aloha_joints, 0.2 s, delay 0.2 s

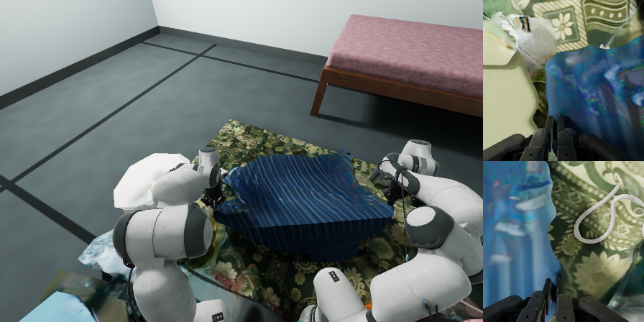R joints 104 -46 -134 -84 -42 102 -18, 454 -714 167, -24 -2 -97, -8 -100 4, 10. L joints 13 16 -19 -120 4 121 -12, 503 176 144, -24 1 -97, 3 -100 -2, 9. Camera -53 72 1128, 66 -4 -75, -7 -100 -1
[0.222, 0.275, -0.330, -2.100, 0.078, 2.107, -0.203, 0.10, 1.814, -0.798, -2.347, -1.458, -0.726, 1.783, -0.319, 0.11]

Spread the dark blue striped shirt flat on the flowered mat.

[0.221, 0.279, -0.329, -2.100, 0.079, 2.117, -0.206, 0.00, 1.827, -0.813, -2.351, -1.438, -0.730, 1.774, -0.316, 0.00]
